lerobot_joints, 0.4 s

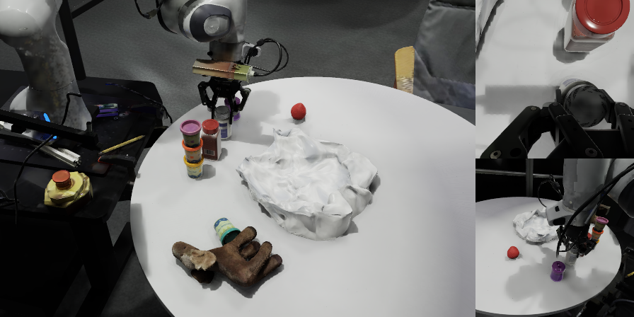R joints 17 15 4 -145 -35 151 -38, 397 123 62, 0 -27 -96, -100 0 0, 47. Camera 701 -905 906, -18 71 -68, 97 25 0
{"j1.pos": 16.7, "j2.pos": 15.2, "j3.pos": 3.6, "j4.pos": -145.3, "j5.pos": -35.4, "j6.pos": 151.0, "j7.pos": -37.8, "grip.pos": 53}

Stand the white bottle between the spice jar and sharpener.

{"j1.pos": 16.8, "j2.pos": 16.5, "j3.pos": 3.6, "j4.pos": -144.5, "j5.pos": -36.0, "j6.pos": 151.3, "j7.pos": -36.6, "grip.pos": 8}
